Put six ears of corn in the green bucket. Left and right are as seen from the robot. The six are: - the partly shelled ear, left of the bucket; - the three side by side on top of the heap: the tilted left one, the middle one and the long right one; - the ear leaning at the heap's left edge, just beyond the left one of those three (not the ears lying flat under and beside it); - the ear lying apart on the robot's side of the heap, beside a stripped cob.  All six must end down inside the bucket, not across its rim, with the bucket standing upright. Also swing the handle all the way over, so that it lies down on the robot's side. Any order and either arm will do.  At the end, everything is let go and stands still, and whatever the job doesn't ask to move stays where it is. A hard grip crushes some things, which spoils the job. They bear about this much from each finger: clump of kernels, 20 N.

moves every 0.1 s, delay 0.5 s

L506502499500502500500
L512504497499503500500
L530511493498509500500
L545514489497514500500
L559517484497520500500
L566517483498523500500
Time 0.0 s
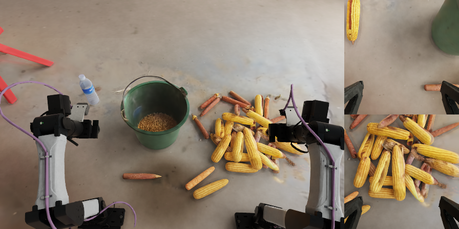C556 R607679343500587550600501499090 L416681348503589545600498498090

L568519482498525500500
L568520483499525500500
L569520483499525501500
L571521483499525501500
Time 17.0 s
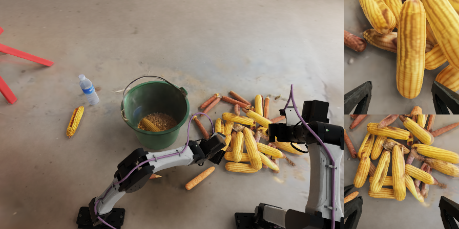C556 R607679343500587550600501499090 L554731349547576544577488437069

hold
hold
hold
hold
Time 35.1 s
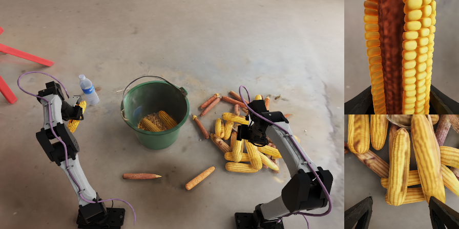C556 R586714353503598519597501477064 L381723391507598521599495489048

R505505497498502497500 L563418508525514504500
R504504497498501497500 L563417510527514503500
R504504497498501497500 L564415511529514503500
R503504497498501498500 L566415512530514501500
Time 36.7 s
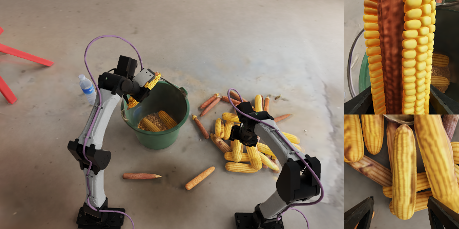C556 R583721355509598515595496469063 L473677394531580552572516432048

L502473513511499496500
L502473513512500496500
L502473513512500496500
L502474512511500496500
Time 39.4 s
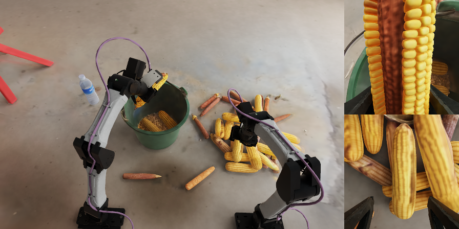C556 R583721355509598515595496469063 L478679398533577554571517432048

L511541492490501502500
R501507501 L510563485484501504500
R501513501 L507574481480500506500
R503527503 L505575481480500506500
R504537506 L504574484482499505500
R504541510 L505571491485499504500
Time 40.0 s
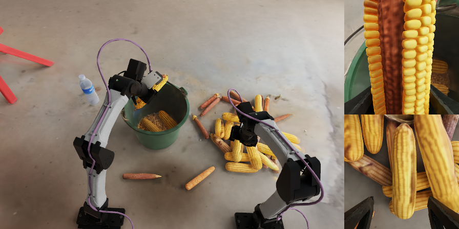C556 R583721355509598515595496469063 L479683397532580551570516431048

R504541514 L505570495486499504500
R503532517504499500500 L506563499490499503500
R502525516505499500500 L505561500492499502500
R502514514505499500500 L503553496492499502500
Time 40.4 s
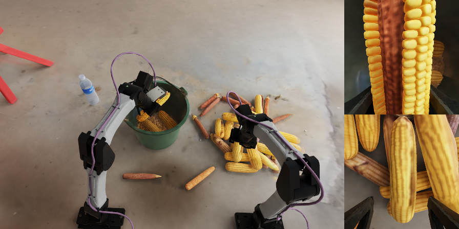C556 R584726353509599513595495469063 L479704390527590534569507428048

R502507510504499500500 L502545495492499502500
R502503508 L502534496493500502500
R502503506 L502527496494500502500
R502503504501500500492 L502524495494500502516
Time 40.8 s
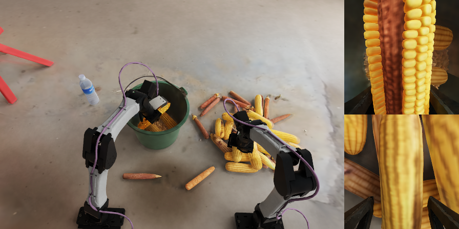C556 R585738354510599512595494469063 L480719388523594526569503428048

R503503503500500500492 L502524494493500502516
R502503502500500499485 L501525492492500502510
R501503501499500499485 L499526489491500503500
R500501501500500500485 L499526489491500503500
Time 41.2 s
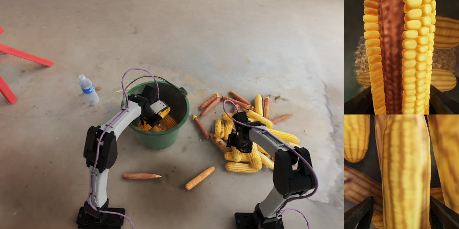C556 R585740356509598515595496470063 L480726387523594524569502428048

R499501501500500500485 L499522490492500503500
R499501501500500500492 L498514491494500502500
R499501501500500500492 L498506494496500501500
R500494497498499500492 L495495491497499502500
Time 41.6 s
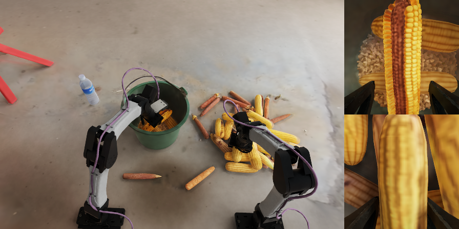C556 R585741356510598515595495469048 L480726389524594526569503428062

R501488493497499500490 L493488488496499503500
R495473497500497500490 L488468487497500506500
R491458501503495501490 L485448486498501508500
R476439512510491503490 L482424494505502508500
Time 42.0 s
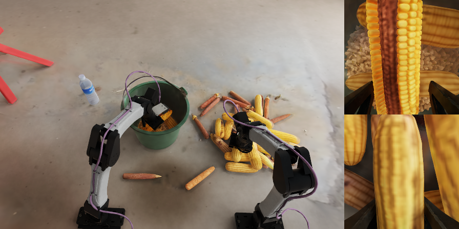C556 R586741356510598515595495469045 L480732387521596520569500428062

R463425520516487504490 L479411500510502507500
R450415523520484506490 L469407501514501506500
R445413523522483507490 L461405500517500505500
R445416521522483508490 L449410496519499504500
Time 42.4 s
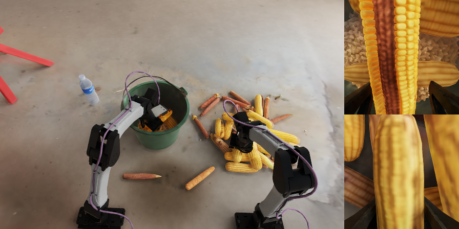C556 R586741355510599512595494470045 L479732383518597515570498428062

R445418520521483508490 L440411496522498503500
R443418521522484509490 L431417494524497503500
R442418522523485510490 L428421493526497503500
R439424523522485510490 L423441487522495505500
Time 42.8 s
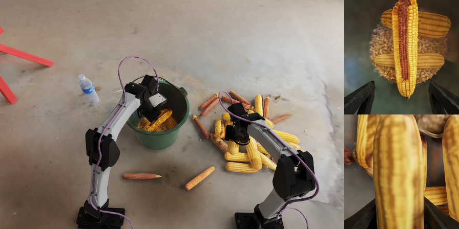C556 R574723362505597524599500483045 L476707385515596523569507428062

R438429523521486510490 L421460485519494506500
R436430524522486511490 L429479487513494507500
R434428524523486512490 L439488491510494507500
R430429526525486513490 L458490497508496506500
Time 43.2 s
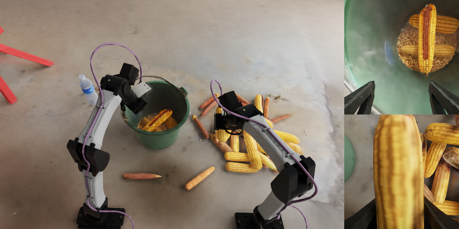C556 R556701369492590543600508502045 L459685384513591539571519432062

R426430528527486514490 L471491499507498504500
R424447528525487513490 L483486501508499503500
R422460529524488513490 L489483501509500503500
R434477525519490510490 L493480502509500502500
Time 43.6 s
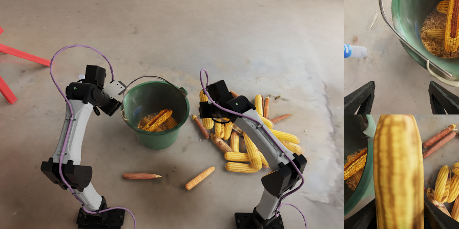C556 R538686376479581555598514517045 L437676378506587549576528441062

R445487521515492508490 L494480502509500502500
R464485515512495507490 L494481502508500502500
R476476511512497507490 L494481502508500502500
R487465507512498508490 L495483501507500501500
